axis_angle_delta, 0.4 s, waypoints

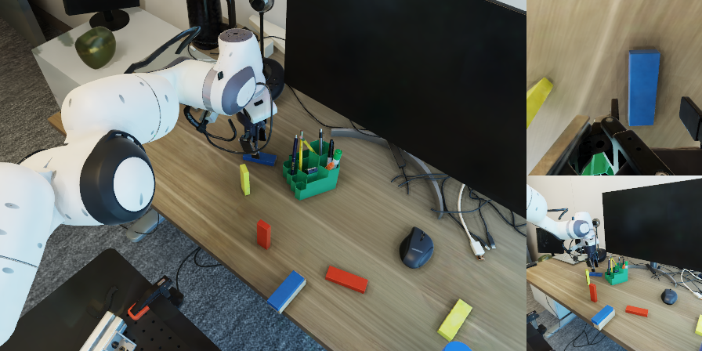R 758 259 51, 10 -10 -99, 89 45 5, 60. Camera 204 -279 887, 46 43 -78, 69 -73 0

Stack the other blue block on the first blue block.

position: 0.0 -0.1 -3.6; rotation: -0.89 -0.26 -0.37 0.1; gripper: 6.0
